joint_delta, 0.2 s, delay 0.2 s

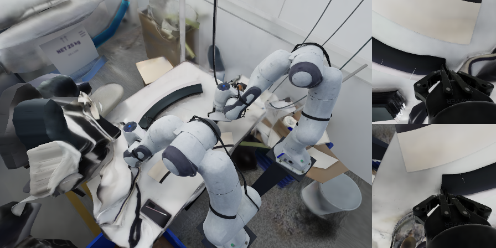R joints 10 17 8 -141 -7 158 72, 451 -145 21, 0 0 -100, 74 67 0, 9. L joints -3 29 10 -120 -8 148 -7, 571 380 17, -1 0 -100, -33 95 0, 9. Camera 17 525 1139, 42 -38 -83, -67 -74 0

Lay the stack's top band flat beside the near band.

R500496501498501499498492 L500493500496501498499491
